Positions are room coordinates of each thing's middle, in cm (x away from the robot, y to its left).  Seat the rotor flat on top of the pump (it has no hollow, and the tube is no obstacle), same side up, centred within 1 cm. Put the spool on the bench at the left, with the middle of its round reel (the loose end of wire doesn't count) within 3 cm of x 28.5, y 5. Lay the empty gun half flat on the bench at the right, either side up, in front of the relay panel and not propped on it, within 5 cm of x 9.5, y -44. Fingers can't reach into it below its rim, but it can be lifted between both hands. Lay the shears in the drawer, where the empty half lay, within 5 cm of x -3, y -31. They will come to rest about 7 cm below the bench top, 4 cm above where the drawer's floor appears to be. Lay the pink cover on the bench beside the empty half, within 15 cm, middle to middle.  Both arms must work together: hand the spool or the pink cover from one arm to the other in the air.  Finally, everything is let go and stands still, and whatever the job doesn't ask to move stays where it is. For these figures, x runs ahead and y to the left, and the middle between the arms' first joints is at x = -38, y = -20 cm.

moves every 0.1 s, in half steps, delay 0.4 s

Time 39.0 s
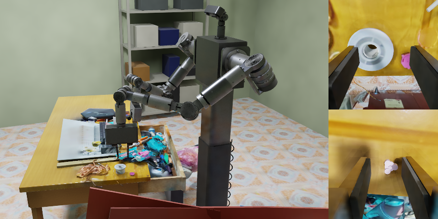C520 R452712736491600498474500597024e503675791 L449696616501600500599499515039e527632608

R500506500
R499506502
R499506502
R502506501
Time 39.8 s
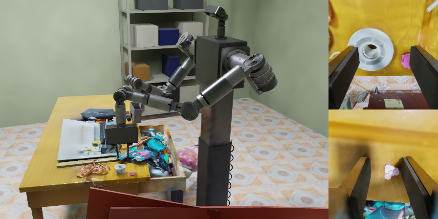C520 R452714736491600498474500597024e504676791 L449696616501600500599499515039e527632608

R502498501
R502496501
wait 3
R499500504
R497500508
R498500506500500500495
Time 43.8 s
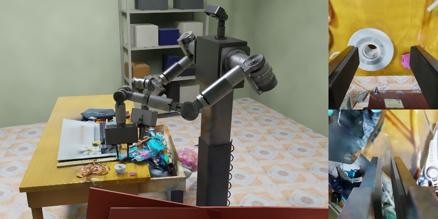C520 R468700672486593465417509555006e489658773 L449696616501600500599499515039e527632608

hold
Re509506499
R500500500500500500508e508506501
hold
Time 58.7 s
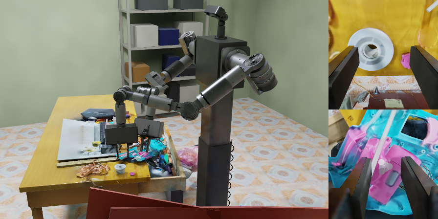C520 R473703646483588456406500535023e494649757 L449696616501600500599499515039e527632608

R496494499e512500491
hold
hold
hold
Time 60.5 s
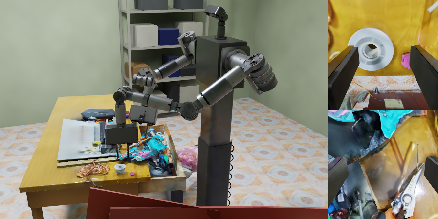C520 R465695676482588457402490520061e477653784 L449696616501600500599499515039e527632608

R551542659518486498500e494496623
R554536651518488498500e500494611
R552530634514490497500e505492598
R549524611512492496500e507492579
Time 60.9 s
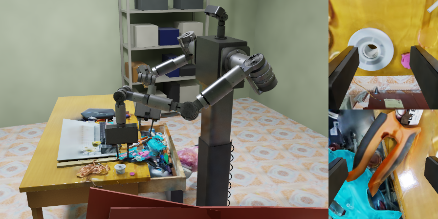C520 R472702708484592463401486509061e471654810 L449696616501600500599499515039e527632608

R537516586511494498500e507492558
R520510550506496500500e505496532
R506504519e503498516
hold
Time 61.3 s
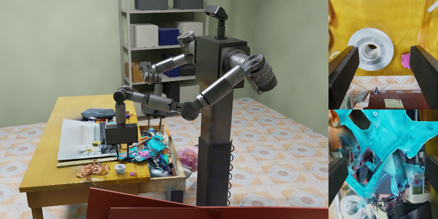C520 R484709737489596473401488498061e470653831 L449696616501600500599499515039e527632608

hold
hold
hold
L499500497500498500500e501500496
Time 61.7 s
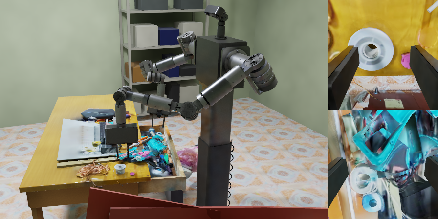C520 R488711747490597477401489495061e471653838 L449696616501600500599499515039e527632608

L498500493501492503500e504500489
L500502489499482502500e508500479
L502506484499474504500e508498473
L501508479499470504500e512500466
L506514477499466502500e512498462
L510516478499462502500e515498459
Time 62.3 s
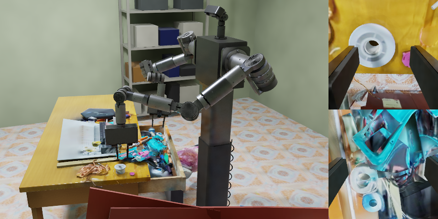C520 R488711747490597477401489495061e471653838 L449696615500600500598500520039e527632606

L515520478499460502500e518498456
L521524478499458502500e519498454
L528528480501460498500e520498456
L533530480501462496500e519496460
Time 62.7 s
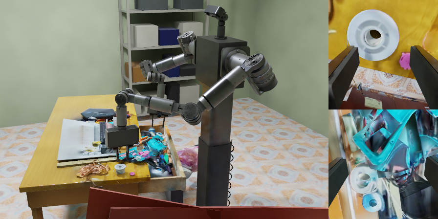C520 R488711747490597477401489495061e471653838 L449698612497600500589503545039e529631600

L532528482499462496500e518494462
L533528484499468496500e516496468
L530524488501474498500e517498472
L523518489501480498500e512498479
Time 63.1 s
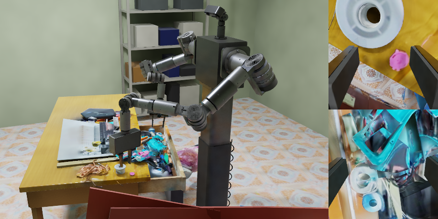C520 R488711747490597477401489495061e471653838 L453703609497600500571502571039e533630591

L514512490499490497500e505498491
L506504496e501498498
hold
hold
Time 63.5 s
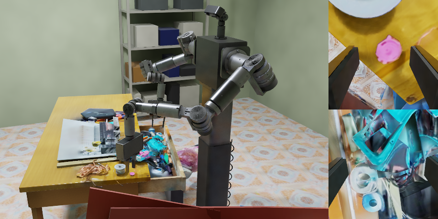C520 R488711747490597477401489495061e471653838 L459708607499600500552500585039e536630585

hold
hold
L499502502
L499504502
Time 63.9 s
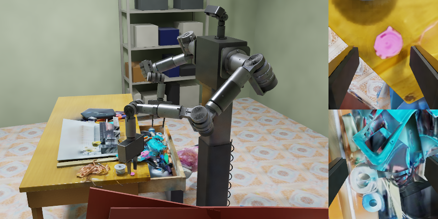C520 R488711747490597477401489495061e471653838 L461709606500600500550500587039e537630584

L501506503e505528517
L501506503e504536523
L498508510
L501506509
L501504504
L499504502e502522518
L499504502e503526520
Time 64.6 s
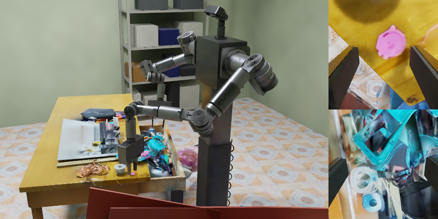C520 R488711747490597477401489495061e471653838 L461710606500600499549501587039e538634585

L502508511
L502506505
L501506503
L499506502
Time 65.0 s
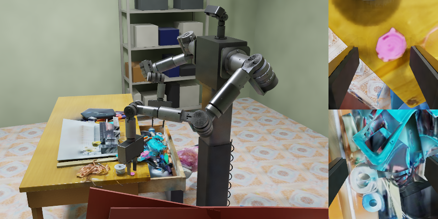C520 R488711747490597477401489495061e471653838 L460710606499600499549501587039e538636587

L499504502
L501504503e500512513
L501504503e502512513
L500506506
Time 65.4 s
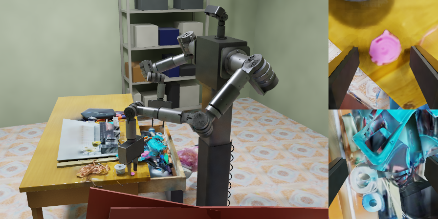C520 R488711747490597477401489495061e471653838 L461712607500600500549500587039e538638589

L499506502
L499506502
L501506503
L502506501
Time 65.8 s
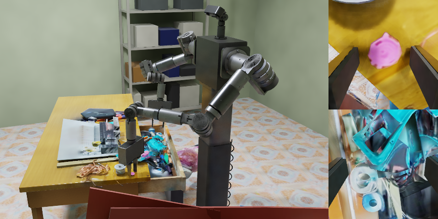C520 R488711747490597477401489495061e471653838 L461713607500600500549500587040e539639590

L500504500
L500504500
L500504500
L501506503
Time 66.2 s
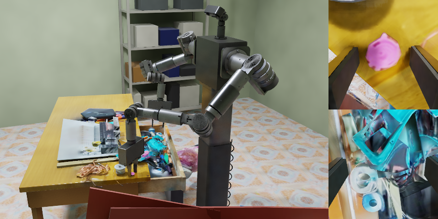C520 R488711747490597477401489495061e471653838 L461714607500600500549500587040e539640590

L500500500
L500500500
L500500500
L502498501
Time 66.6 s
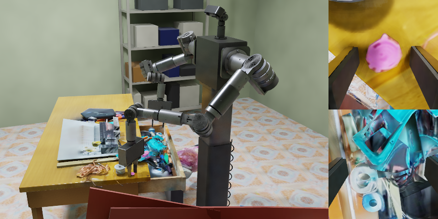C520 R488711747490597477401489495061e471653838 L461714607500600500550500587040e539640590

L502496501
hold
hold
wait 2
L500500500500500500495
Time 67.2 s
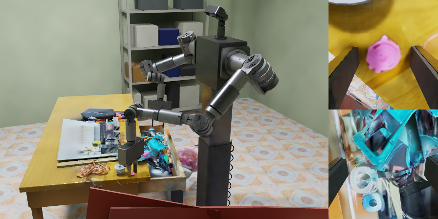C520 R488711747490597477401489495061e471653838 L461714607500600500550500587040e539640591

L502500501500500500495
L502500501500500500494
L500502500500500500494
L500500500500500500494
L500500500500500500494
L500500500500500500494
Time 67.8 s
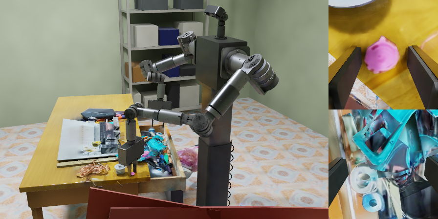C520 R488711747490597477401489495061e471653838 L461714608500600500550500587034e539640591

L500500500500500500494
L500500500500500500495
L500502500500500500495
L500482500500500500507
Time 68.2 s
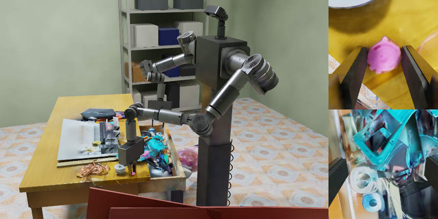C520 R488711747490597477401489495061e471653838 L461714608500600500550500587026e539640591

L500462500
L497436508501502503500
L497414514502506505500
L494416540510516512500
L492424563517522519500
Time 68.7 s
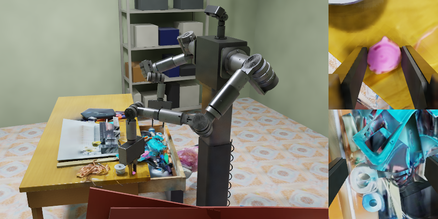C520 R488711747490597477401489495061e471653838 L461712608500600500550500587026e539640590

L494428568516524521500
L496428571516526521500
L496432569517524519500
L496432564515522518500
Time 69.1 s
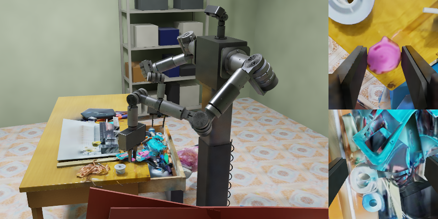C520 R488711747490597477401489495061e471653838 L460695615494600506557499582026e539636587

L498450546510518514500
L497466533507512509500
L498484516505504504500
L499496504
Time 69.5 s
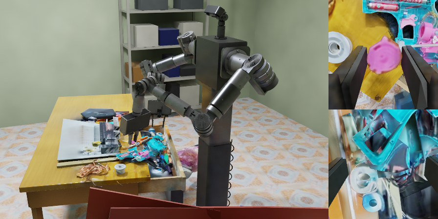C520 R488711747490597477401489495061e471653838 L460680630482596520571499570026e540637585

hold
hold
hold
L495512519e493504512
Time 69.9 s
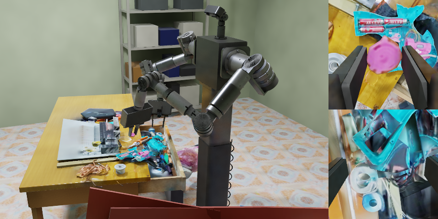C520 R488711747490597477401489495061e471653838 L460674635479594526576499565026e540637586

L485546571501498496500e481516546
L480584637503498492500e465530591
L483606694501500492500e459536630
L493606731e461534654
L504590740500504500500e471526662
L514564724499506504500e481514651
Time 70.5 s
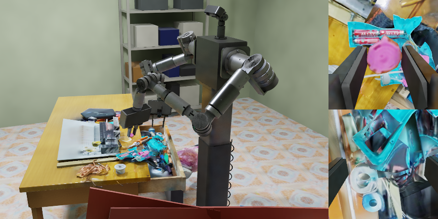C520 R488711747490597477401489495061e471653838 L457678641478594526575499566026e539638589

L519538683500508506500e492504623
L515516616501506504500e497500578
L509504550e499500532
L502500511
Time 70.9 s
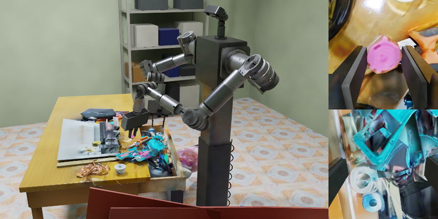C520 R488711747490597477401489495061e471653838 L454701690480595525574498567026e531645620

hold
hold
hold
L500512500e504506501
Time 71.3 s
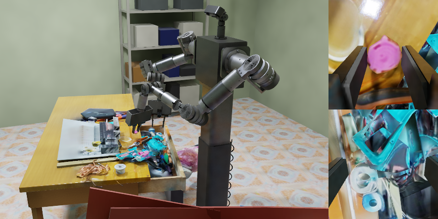C520 R488711747490597477401489495061e471653838 L456704711478594527577500564026e530645636

L499534502e508512503
L502540501e509514503
L504522499e506508500
L502506501
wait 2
